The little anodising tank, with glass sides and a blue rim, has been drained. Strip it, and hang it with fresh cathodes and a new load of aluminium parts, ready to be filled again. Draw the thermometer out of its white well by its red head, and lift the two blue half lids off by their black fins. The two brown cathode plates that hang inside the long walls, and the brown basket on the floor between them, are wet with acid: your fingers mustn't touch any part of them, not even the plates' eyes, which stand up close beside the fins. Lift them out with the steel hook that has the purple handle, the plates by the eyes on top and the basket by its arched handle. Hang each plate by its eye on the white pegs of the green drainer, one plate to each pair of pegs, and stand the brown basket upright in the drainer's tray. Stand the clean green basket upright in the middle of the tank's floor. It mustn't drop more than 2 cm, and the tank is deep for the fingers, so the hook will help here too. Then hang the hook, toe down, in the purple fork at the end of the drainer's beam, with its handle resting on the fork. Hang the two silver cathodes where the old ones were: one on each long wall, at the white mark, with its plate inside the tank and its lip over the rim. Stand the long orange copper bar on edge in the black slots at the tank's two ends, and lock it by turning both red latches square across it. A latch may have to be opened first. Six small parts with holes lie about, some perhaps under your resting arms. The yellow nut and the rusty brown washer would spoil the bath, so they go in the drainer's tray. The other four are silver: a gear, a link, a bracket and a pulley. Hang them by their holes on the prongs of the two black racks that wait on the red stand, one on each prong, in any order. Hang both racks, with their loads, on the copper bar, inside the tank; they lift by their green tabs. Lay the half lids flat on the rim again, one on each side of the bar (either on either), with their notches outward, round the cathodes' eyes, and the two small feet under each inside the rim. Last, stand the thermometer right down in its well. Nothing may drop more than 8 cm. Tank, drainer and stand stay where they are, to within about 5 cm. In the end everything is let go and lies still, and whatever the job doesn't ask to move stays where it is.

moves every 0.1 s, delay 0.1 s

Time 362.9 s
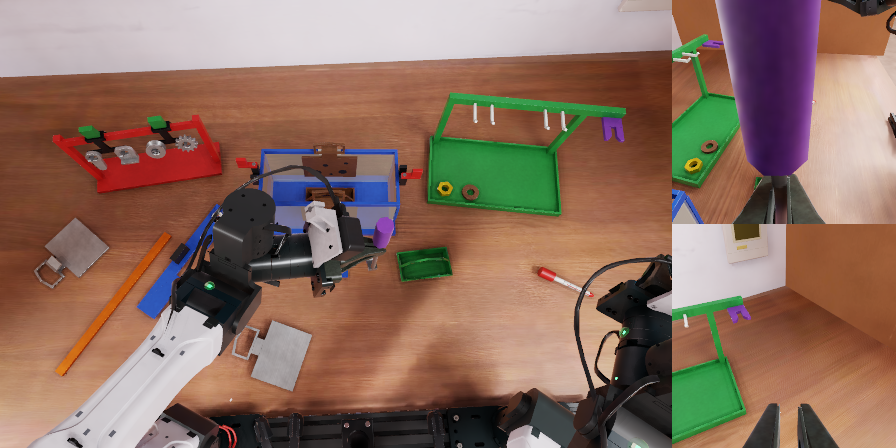C569 R604630295547524585588499452009 L518639298596523516517498402006

R465479514498480498506 L500496499
R467479513499481498500 L499496499
R465476512500480498507 L500496499
R462477512499478498507 L500496499
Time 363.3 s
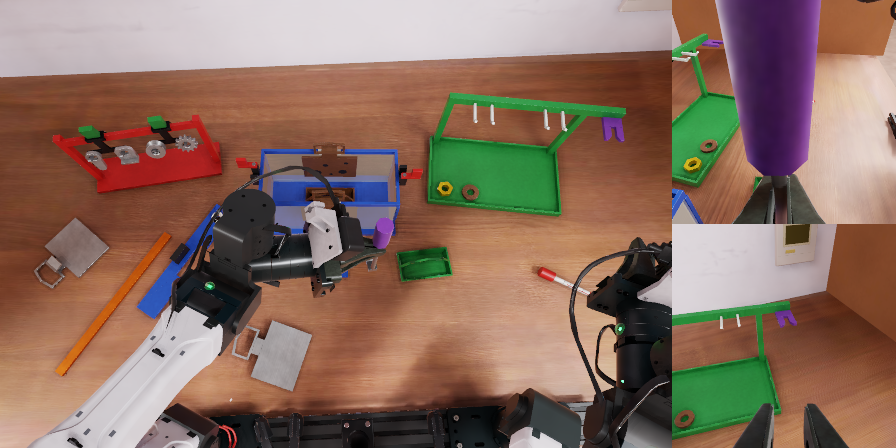C569 R595627299531527591595498468018 L518639298596523516517498402006

R467480510499481498500 L500496499
R465479509499480498508 L500496499
R461479508499477498508 L500496499
R468481507500481498500 L500496499
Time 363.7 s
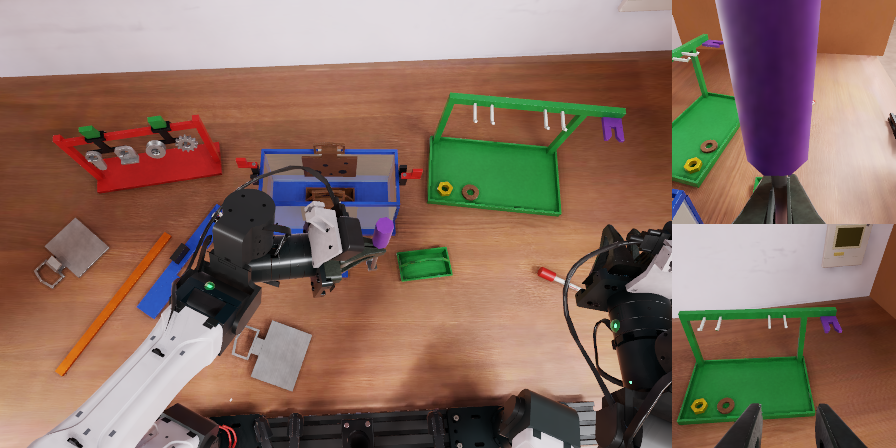C569 R585622302512530595599497488028 L518639298596522517517498402006

R465481505500479498508 L500497499
R459482504499477498508
R466483503500481498500
R464483501500480498506
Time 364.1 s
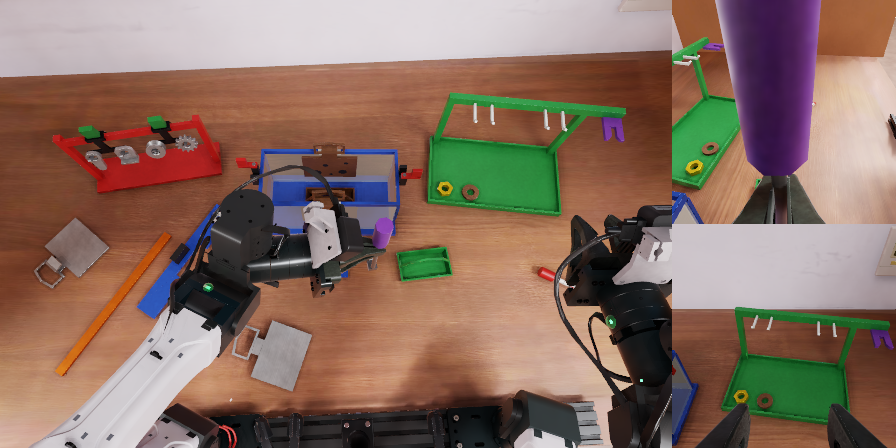C569 R575618303493532595600497508036 L518638298596522517517499402006

R461483499499477498506
R454482497499473498500
R451482494500471499500
R449485488500471499500
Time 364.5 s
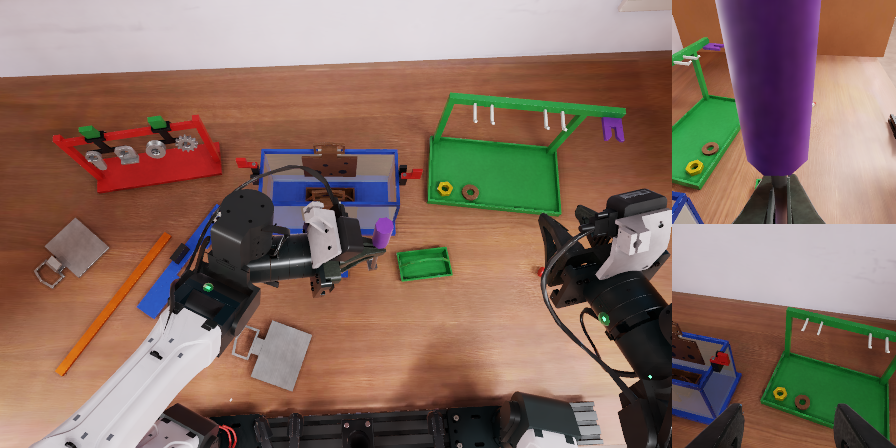C569 R563616303472536589595497531041 L518638298596522517517499402006

R449486485500470499500
R465489488501479499500
R466490486501479499500
R462492482500477499500
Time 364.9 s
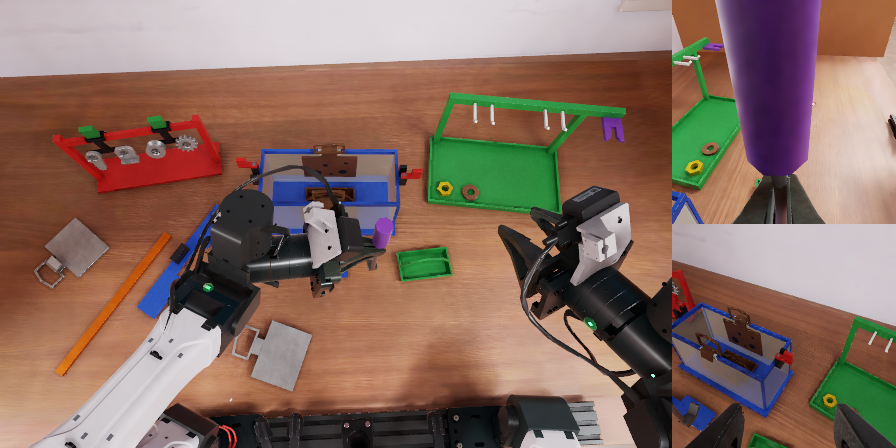C569 R551615299452538579585498552041 L518638298596522517517499402006

R468491484501481500500
R467492484501480500500
R463493481500478500500
R469493484500481500500
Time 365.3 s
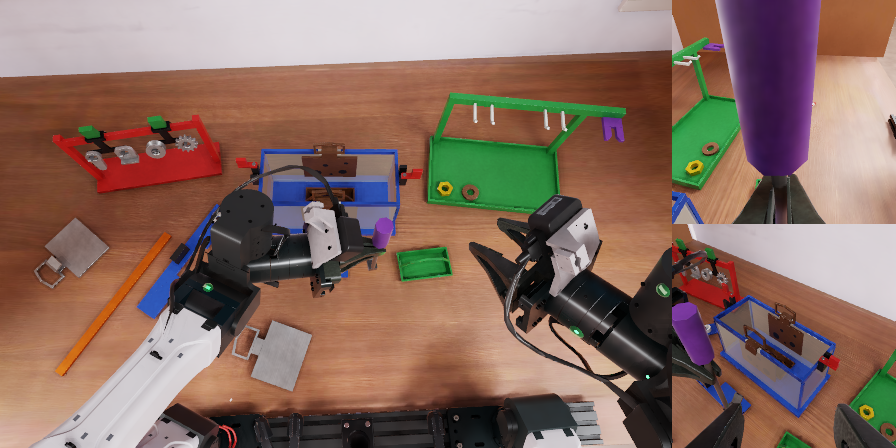C569 R540614294437539567572499569041 L518638298596522517517499402006

R471499491499486500500
R472504495498488500500
R473507499498490500500
R479511502497494500500
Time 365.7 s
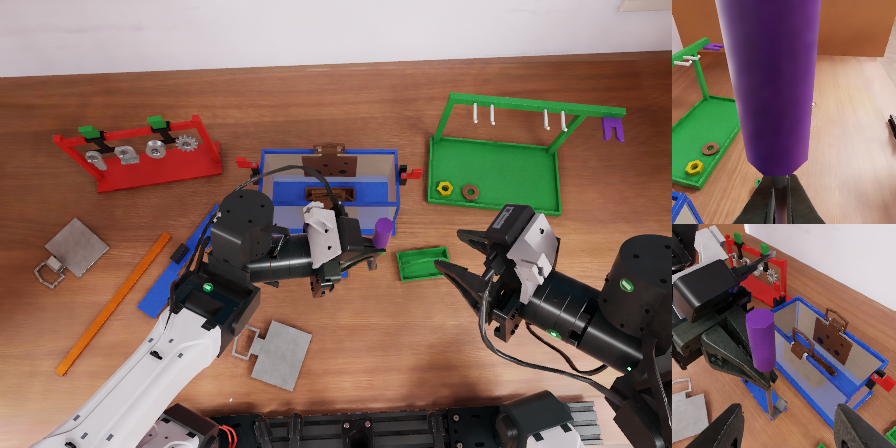C569 R530615291426540554560500580041 L518638298596522517517499402006

R487511502497498499500
R490511504497499499500
R491509506
R491510506
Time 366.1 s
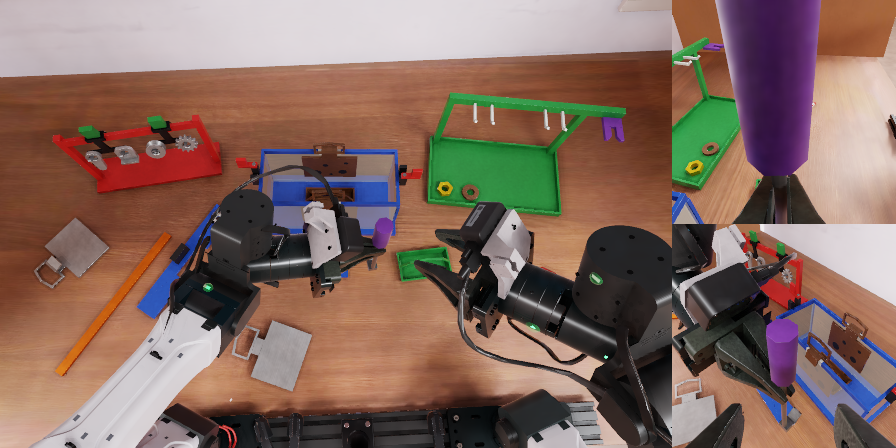C569 R526616292425540552557501582041 L518638298596522517517499402006

R491511505
R493509504
R496503503
R499498502500500500500
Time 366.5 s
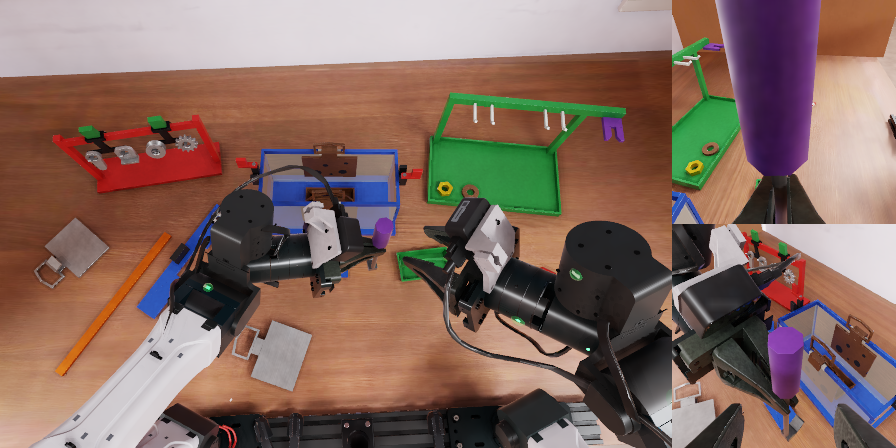C569 R524618293425541551557502582041 L518638298596522517517499402006

R499497501
R499496500
R499496500
R499495500
R499496500
R499496500
R499496500
R499496500
R499496500
R499496500
R499496499
R499495499
R499495499
R493504503500500500500
R487512507499500499500
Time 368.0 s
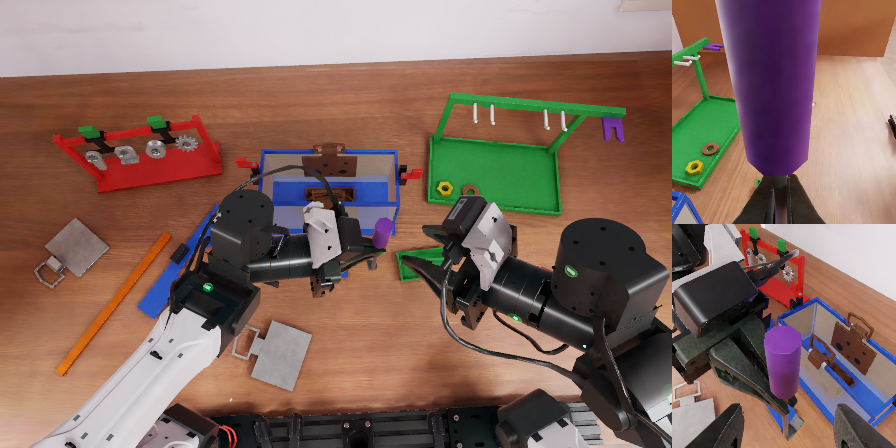C569 R523618294424541551556501583041 L518638298596522517517499402006

R489514507
R488520509497502497500
R487519510498502497500
R487518509498502497500
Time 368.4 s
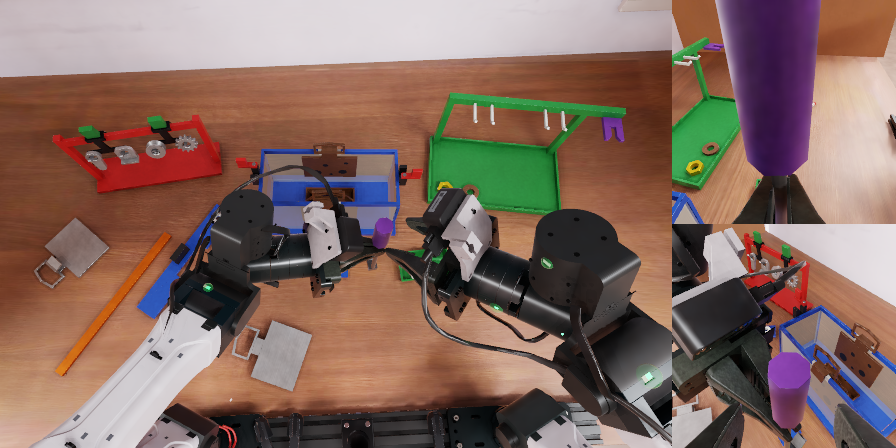C569 R517619297423541550555500584041 L518638298596522517517499402006

R492517507498503498500
R494516506498503498500
R495516505497503498500
R494516505497502498500
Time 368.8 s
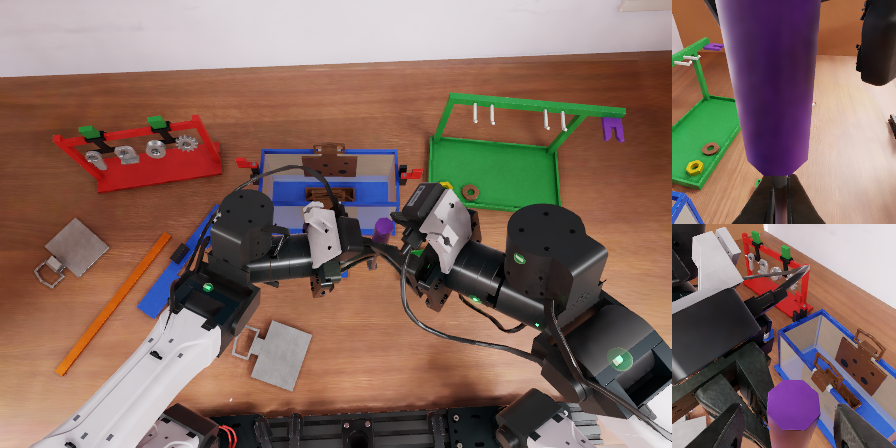C569 R514621299424541551555499583041 L518638298596522517517499402006

R495516505497502498500
R498510503498502499500
R501505501499501499500
R501504500
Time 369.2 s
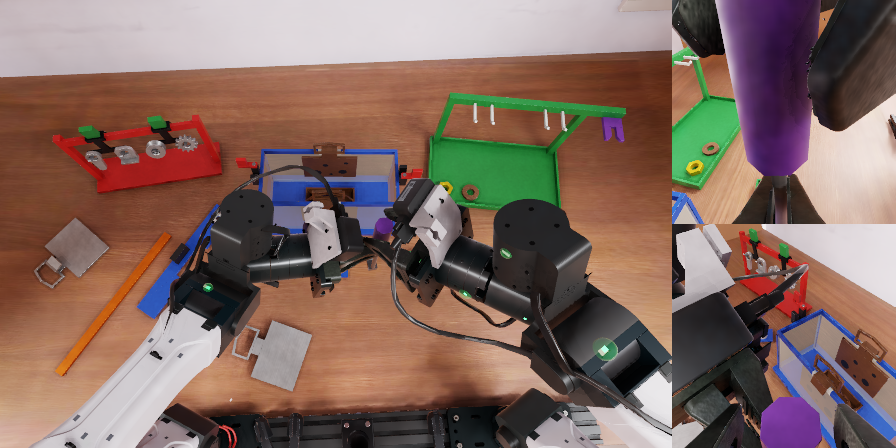C569 R513622300425542551556500583041 L518638298596522517517499402006

R501504500
R501504500
R501504500
R501504499
R500504499
R500504500
R501504500
R501504500
R501504500
R501504500
R501504500
R500504499
R500503499499501500460
R501503500499501500460
R501503500499501500481
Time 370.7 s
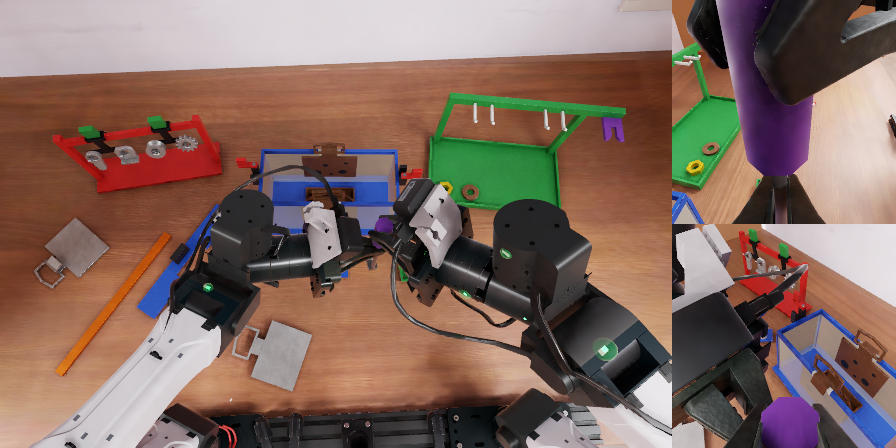C569 R513622300425542551556500583020 L518638298596522517518499402006

R501504500499501500481
R501503500499501500481
R501504500
R501504500
R501504500
R501503500
R501504500
R501503500
R501503500
R501503500
R501503500
R501503500
R501503500
R501503500
R501503500
R501502500
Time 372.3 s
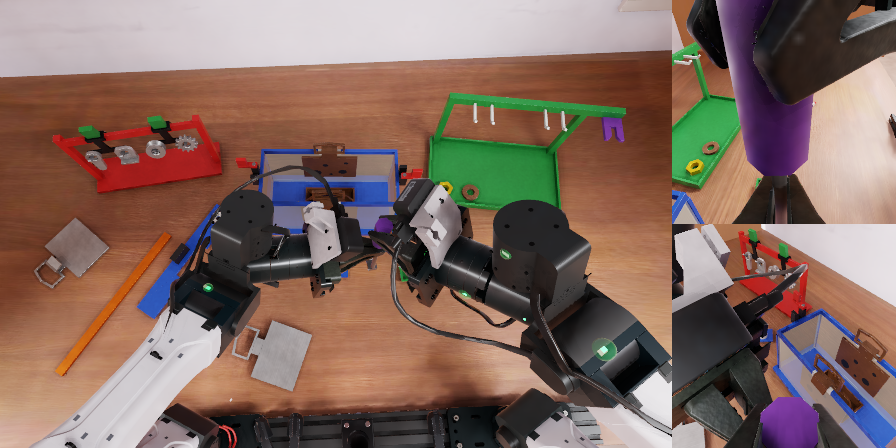C569 R513622300425541551556500583020 L518639298596522517518499402006

R501502500
R501502500 L500499500500500500526
R501502500 L500499500500500500526
L500499500500500500517
R500497499
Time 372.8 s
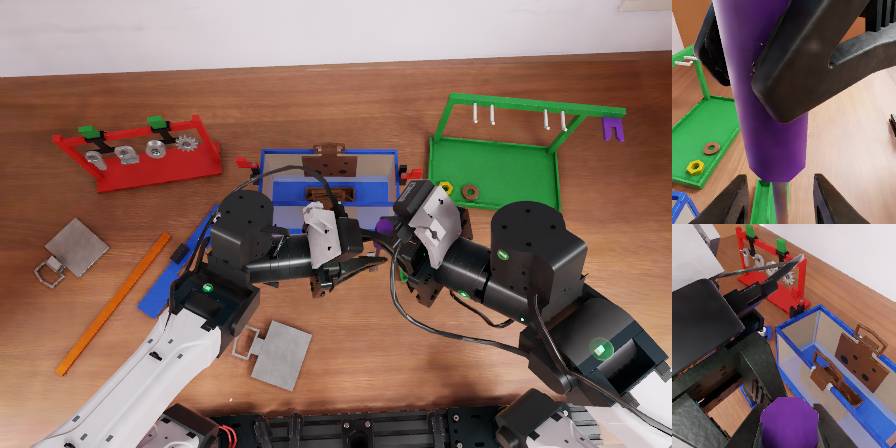C569 R514623301426543551557501582020 L518638298596522517518500402030

R499497499
R499497499
R499497499 L491499497
R499497499 L483499495499501500500
R499497499 L470496493
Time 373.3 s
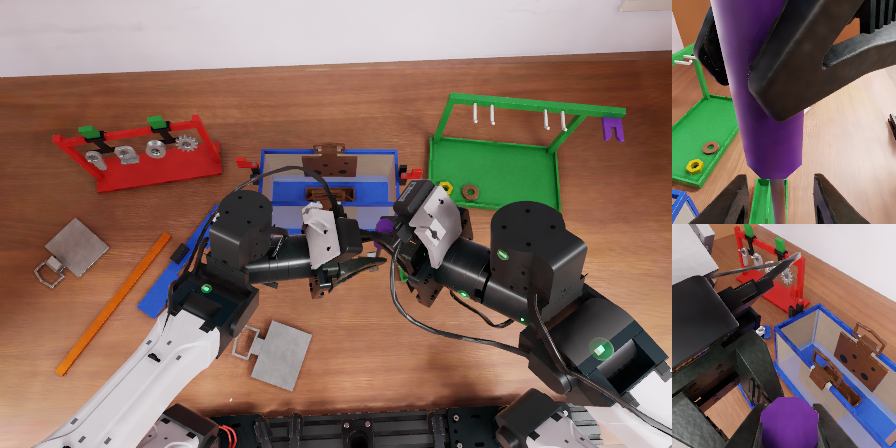C569 R514623301426543552557501582020 L516637298596522518518499402030

R499497499 L462497492500501500500
R499497499 L472497492
R499497499 L473497492504498499500
R499497499 L467501493502492500500
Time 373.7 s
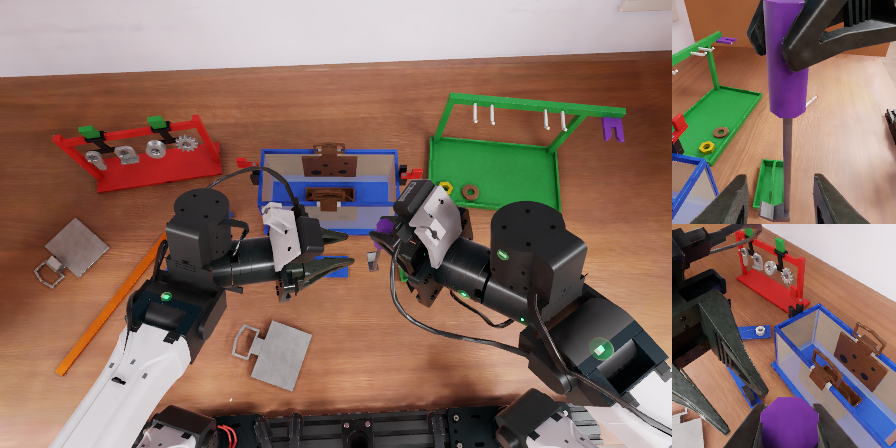C569 R514623301426543552557501582020 L505635296595522520521498402030

R499497499 L471504495500492500500
R499497499 L476506497500492500500
R499497499 L478510499497491500500
R500497500 L476512500496488501500
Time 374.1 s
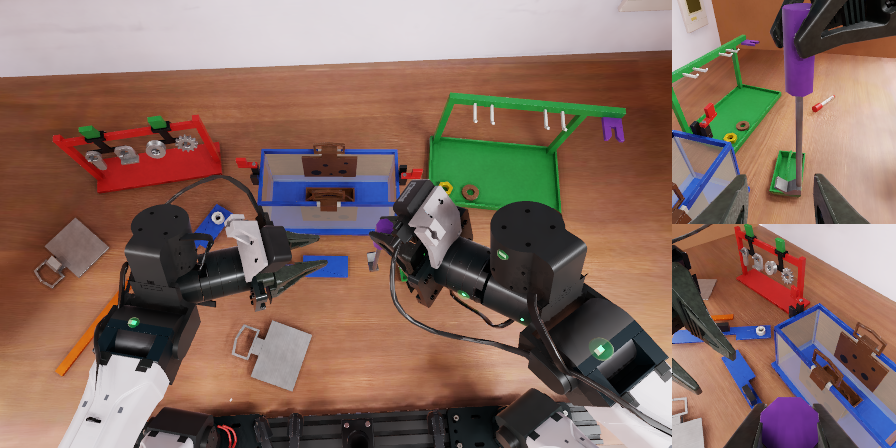C569 R513623300426543551557501582020 L496634296592521532533500405030

R500497500 L475510501496487500500
R492489505502501501490 L467511502496483500500
R485481511503502502490 L460513502495479500500
R485480512503503502490 L469511502496484500500
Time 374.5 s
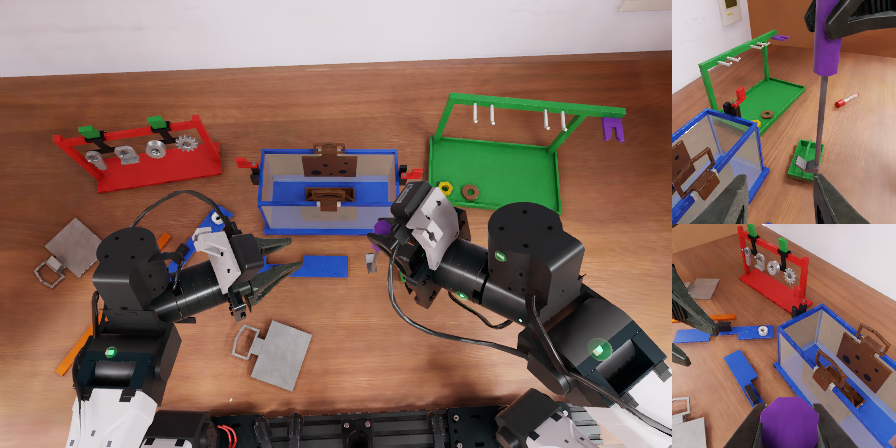C569 R511623300425543550556501583020 L485635295586521547548500412030

R481480520503507502490 L471509501497485500500
R475482526502510502490 L468510500497485500500
R476485527502511502490 L470512500497486500500
R477489530501513502490 L470509499498486500500
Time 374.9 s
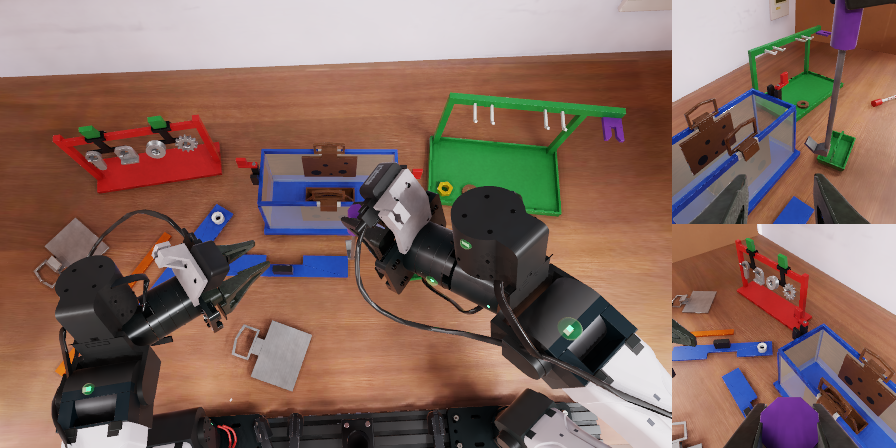C569 R503620305427542554559500581020 L475635295576521562564500423030

R476488533501513502490 L467509499498485500500
R478486531501512502490 L471510499498487500500
R489502529500509500490 L470508499499487500500
R497512525500506499490 L470509498499487499500
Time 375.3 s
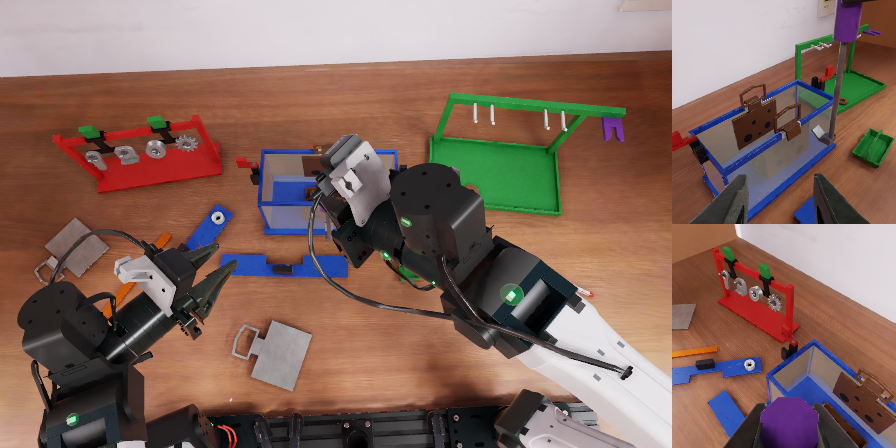C569 R495620313432543560566500575020 L464635295563521575576500436030

R500517522500504499490 L472508498499488499500
R502509521501503500490 L476508498499490499500
R503503518 L480508498499491499500
R502499516501501500490 L483508498499492499500
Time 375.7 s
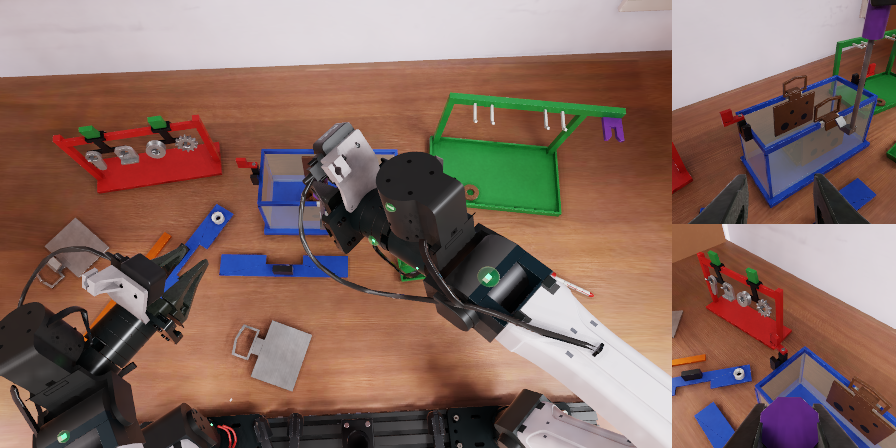C569 R495622318434543562568500573020 L454635295550521584586501448030

R500494514 L486508498498494498500
R499489513503500502490 L489508499498496498500
R499489509503500502490 L491508499498497498500
R500493506 L492508499498497499500
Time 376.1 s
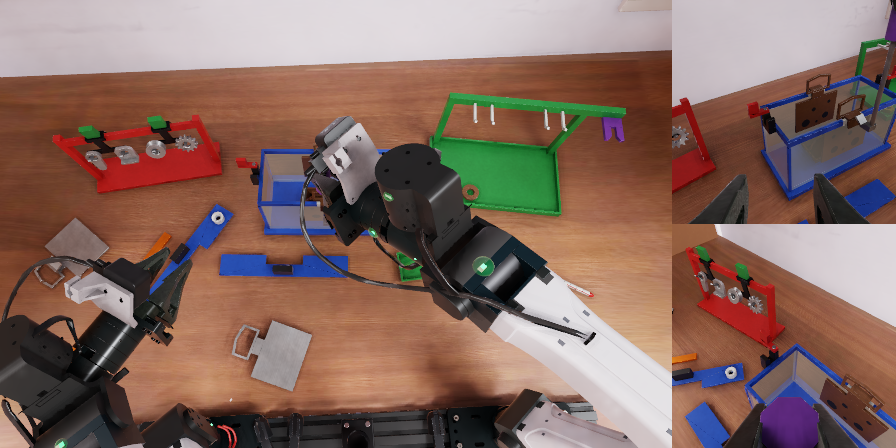C569 R495623320435543563569500572020 L450635294544520587589501455030

R501497504501501501490 L492508499498497498500
R502499503 L492507500499497499500
R502500503 L494506500
R502500503 L496506501499498500500
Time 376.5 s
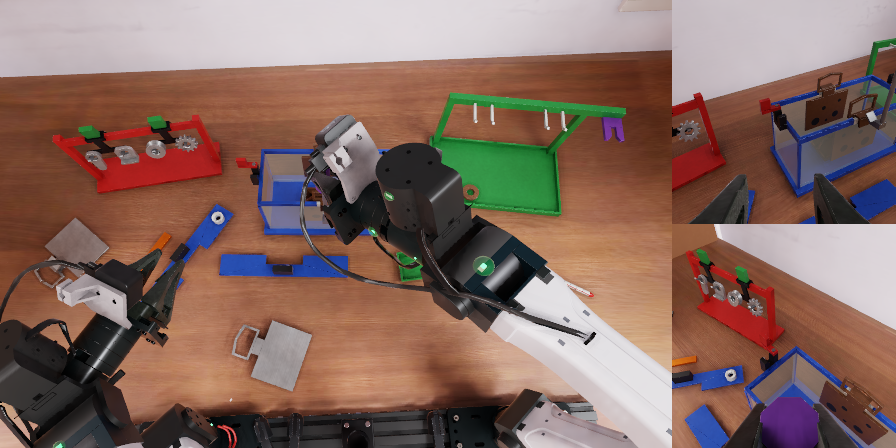C569 R495623320435543563569500572020 L448635294541521589591501458030

R502500503 L497505501
R502500503 L497506500
R502500503 L497507501
R502500503 L497507501
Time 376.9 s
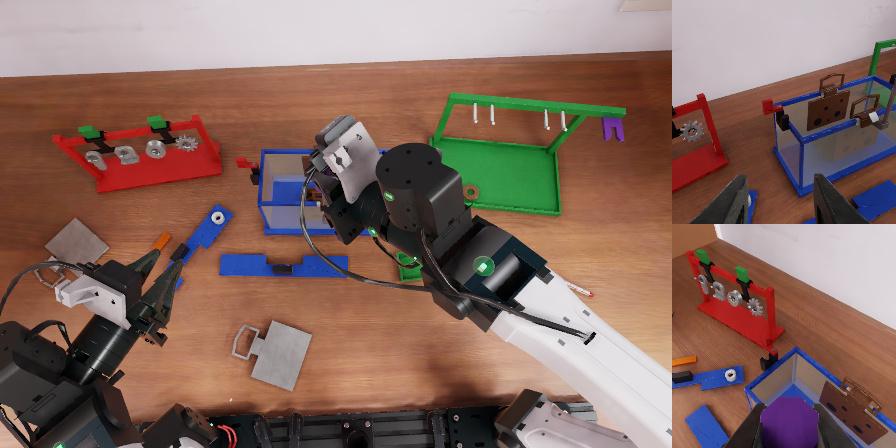C569 R495623320435542563569500572020 L448635294540520589591502458030

R502501503 L497507501
R502502502 L497507501
R502502501 L497507501
R502502501 L497506501
